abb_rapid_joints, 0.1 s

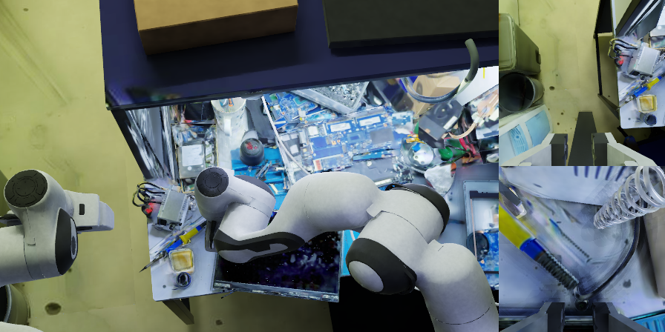R joints 29 46 20 -103 -26 144 31, 416 94 21, -1 0 -100, 98 -19 -1, 21. L joints 11 -38 -11 -158 -6 121 50, 335 394 303, 0 3 -100, 0 -100 -3, 19. Camera 10 44 1548, 33 -2 -94, -7 -100 0
T_ROB_R: MoveAbsJ [29.1,46.1,20.5,-103.3,-25.6,144.3,31.0], vmax, fine, tool0;
T_ROB_R: g_MoveTo 21.2;
T_ROB_L: MoveAbsJ [11.1,-37.9,-11.3,-158.1,-6.2,120.6,50.2], vmax, fine, tool0;
T_ROB_L: g_MoveTo 18.7;

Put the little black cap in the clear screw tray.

T_ROB_R: MoveAbsJ [29.4,46.4,20.5,-102.3,-25.5,143.7,30.6], vmax, fine, tool0;
T_ROB_R: g_MoveTo 23.0;
T_ROB_L: g_MoveTo 20.1;
